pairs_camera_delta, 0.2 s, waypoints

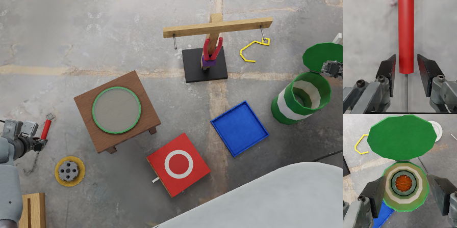R 443 -118 904, 11 -17 98, 96 26 -7, 53. L -468 95 1200, 6 -5 100, 97 22 -5, 28. Camera 1200, 0 -24 -97

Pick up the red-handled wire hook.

R: position x=+0 y=-1 z=+0 rotation rx=+0.0 ry=+0.0 rz=+0.1 grip=+1 | L: position x=+1 y=+0 z=+0 rotation rx=+0.0 ry=+0.6 rz=+0.1 grip=-28
